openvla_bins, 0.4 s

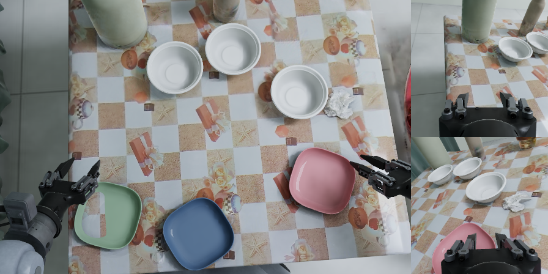R 340 53 995, -57 -37 73, 81 -39 44, 35. L -254 53 950, 20 -54 82, 98 8 -19, 59. Camera 1062, 0 -24 -97

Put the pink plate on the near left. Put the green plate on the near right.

131 128 145 115 111 120 93 113 169 136 106 153 133 91
